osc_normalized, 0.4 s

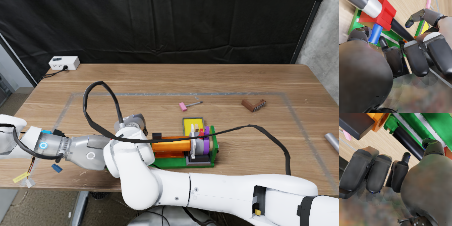R 419 150 86, 6 -14 -99, -100 -2 -6, 34, tips -58 -143 228, -55 -186 227, -27 -140 130, -8 -146 121, 9 -152 116. L 378 226 83, 66 1 -75, 2 -100 1, 19, tips -57 157 217, -58 185 217, -28 152 127, -8 158 118, 9 162 111. Camera 64 4 642, 67 3 -74, 2 -100 -2

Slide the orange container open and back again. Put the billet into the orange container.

[0.001, -0.002, -0.001, 0.000, 0.000, 0.000, 0.24, 0.000, 0.000, 0.000, 0.000, 0.000, 0.000, 0.000, 0.000, 0.000, 0.000, 0.000, 0.000, 0.000, 0.000, 0.000, 0.010, 0.001, 0.005, 0.008, 0.006, 0.011, 0.34, -0.015, -0.028, 0.009, -0.013, 0.031, 0.008, 0.000, 0.000, 0.000, 0.000, 0.000, 0.000, 0.000, 0.000, 0.000]
